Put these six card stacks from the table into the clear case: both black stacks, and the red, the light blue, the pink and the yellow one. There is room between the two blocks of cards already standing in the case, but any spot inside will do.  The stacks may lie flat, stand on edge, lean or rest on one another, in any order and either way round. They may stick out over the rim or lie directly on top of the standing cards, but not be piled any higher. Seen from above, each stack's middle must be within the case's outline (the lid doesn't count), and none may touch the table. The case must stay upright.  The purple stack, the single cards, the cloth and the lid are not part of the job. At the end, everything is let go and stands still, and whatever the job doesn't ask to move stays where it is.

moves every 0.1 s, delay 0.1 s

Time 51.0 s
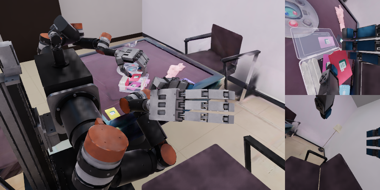C535 R555604400581536546451498587141e526672389 L494668547523597509597476506027e388640622

L500511500
L500510500
L500508500
L500505500
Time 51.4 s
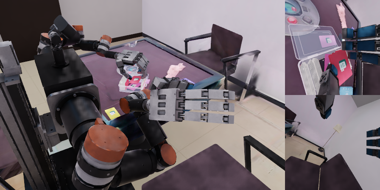C535 R555604400581536546451498587141e526672389 L494672547523597509597476506027e387643621

L500503500
L500502500500500499540
L500501500500500499540
L500500500500500500515e500496501
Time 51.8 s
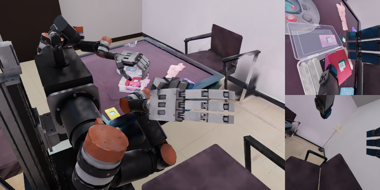C535 R555604400581536546451498587141e526672389 L494673547524597509597475506054e387645621

Le501495501
hold
hold
hold
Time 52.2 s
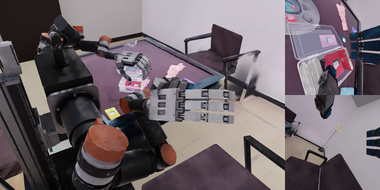C535 R555604400581536546451498587141e526672389 L494673547524597510597475506063e387644621

hold
hold
hold
hold
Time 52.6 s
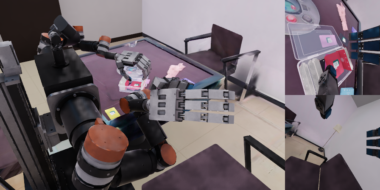C535 R555604400581536546451498587141e526672389 L494673547524597510597475506063e387644621

L500499500
L500497500
L500494500
L500492500
